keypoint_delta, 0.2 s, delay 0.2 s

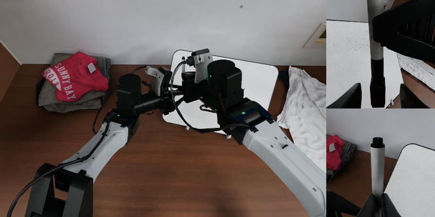R 65 495 390, -44 41 80, 90 15 42, 9. L 59 550 371, 89 16 42, 44 -42 -79, 39. Camera 811, 0 87 49, 100 0 0

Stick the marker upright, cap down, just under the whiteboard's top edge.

R502501500507504503498503498 L463493481503499494499503501
